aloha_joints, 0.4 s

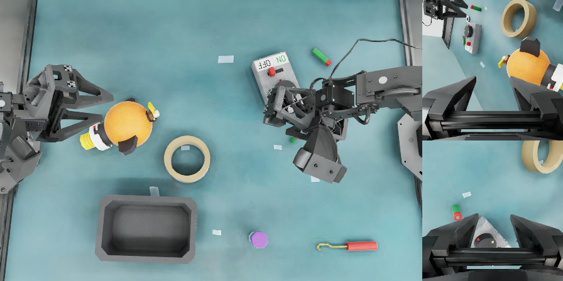R joints -3 -6 41 4 26 -81, 18 -109 100, -2 40 -92, 28 88 38, 50. L joints 5 -52 71 14 16 57, 32 216 170, 12 -80 -58, -37 51 -78, 52. Camera -151 35 781, 20 -2 -98, 0 -100 2
[0.091, -0.907, 1.234, 0.252, 0.283, 0.999, 0.78, -0.054, -0.103, 0.708, 0.063, 0.451, -1.417, 0.74]

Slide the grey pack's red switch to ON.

[0.057, -0.923, 1.258, 0.298, 0.316, 0.992, 0.78, -0.099, -0.070, 0.651, 0.073, 0.529, -1.509, 0.74]
